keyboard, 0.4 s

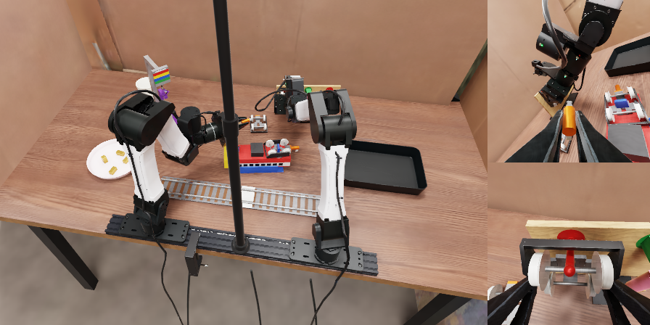R 165 816 1017, -3 51 86, 100 1 3, 64. L 2 741 819, 90 1 43, 37 51 -78, 12. Camera 919, 0 75 66, 100 0 0

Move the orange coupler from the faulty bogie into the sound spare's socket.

R> f6 w11 x41 L> x12
